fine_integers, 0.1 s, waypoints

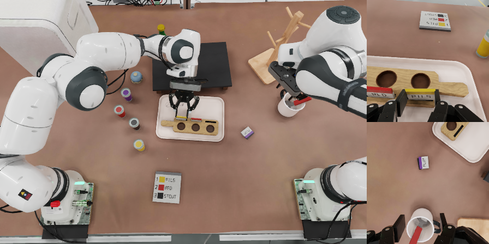R 308 -336 263, 0 0 -100, 82 58 0, 58. L 310 45 48, -73 15 -67, 9 99 12, 45. Camera -96 26 1037, 35 1 -94, -1 -100 -2
30761,-33586,26261,-14454,-27873,-47,5758,31032,4514,4785,-388,-23078,-1840,4486

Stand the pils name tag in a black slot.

30786,-33649,26281,-14500,-27841,-13,5867,30939,4102,4054,-395,-22999,-1897,443
